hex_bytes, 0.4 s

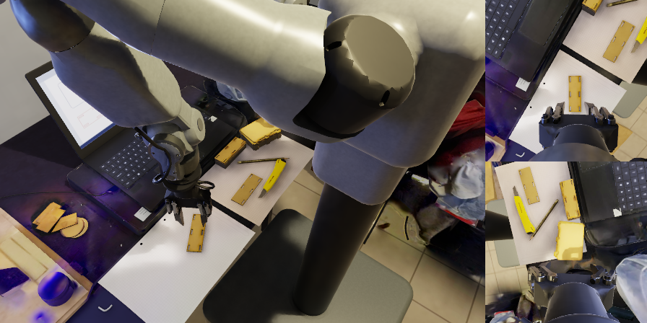R 89 666 795, 0 100 -1, -64 0 77, 89. L -111 698 423, 0 100 0, 100 0 -6, 47. Camera 763, 0 75 66, 100 0 0

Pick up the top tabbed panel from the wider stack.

83D8078687EE7F980231280080080080080080078B
